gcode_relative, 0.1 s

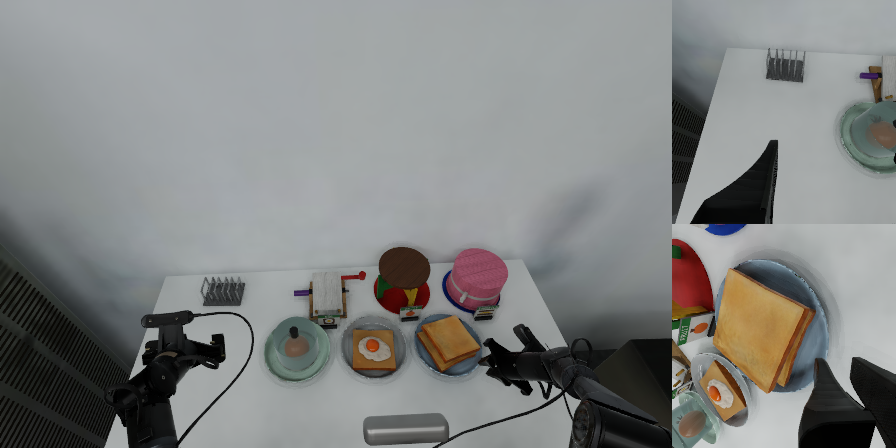R 259 -317 65, 39 30 -87, -67 -56 -49, 23. L 265 352 262, 70 4 -71, 5 -100 -1, 96. Camera -101 59 959, 70 -2 -71, -5 -100 -2

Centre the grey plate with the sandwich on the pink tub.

T1 G91 G1 X0.7 Y0.5 Z-1.6 A0.0 B0.0 C0.0 S22.1
T2 G91 G1 X0.0 Y0.0 Z0.0 A0.0 B0.0 C0.0 S95.9
